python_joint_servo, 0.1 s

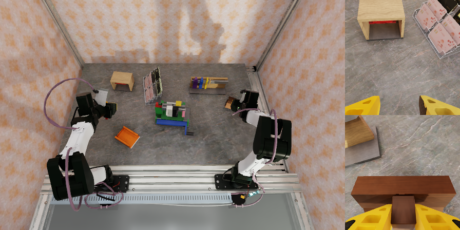R joints -11 94 44 6 -5 10, 406 -368 69, 72 -5 -70, -24 -95 -18, 20. L joints 15 69 41 -11 21 13, 351 309 158, 77 -22 -61, -24 -97 4, 37. Camera -164 10 953, 49 -1 -87, -1 -100 1
right.servo_j([-0.196, 1.642, 0.760, 0.109, -0.093, 0.169])
right.gripper.move(0.020)
left.servo_j([0.256, 1.202, 0.708, -0.196, 0.374, 0.232])
left.gripper.move(0.037)

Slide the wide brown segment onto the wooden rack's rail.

right.servo_j([-0.258, 1.834, 0.865, 0.553, -0.202, -0.028])
right.gripper.move(0.000)
left.servo_j([0.299, 1.225, 0.746, -0.182, 0.427, 0.291])
left.gripper.move(0.038)
